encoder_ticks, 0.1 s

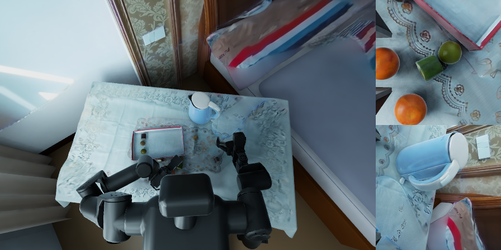R joints 21 -9 -9 -161 -19 79 0, 365 -222 220, 82 13 -55, 15 -99 -1, 107. L joints -16 47 -55 -130 94 68 63, 195 94 27, 18 -17 -97, -70 -71 0, 66. Camera 64 -15 1219, 34 0 -94, -2 -100 -1
2285,1950,1941,216,1836,2946,2043,107,1869,2581,1420,574,3121,2825,2768,66

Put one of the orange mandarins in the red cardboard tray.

2285,1950,1941,216,1836,2946,2043,107,1873,2578,1416,580,3104,2823,2757,59
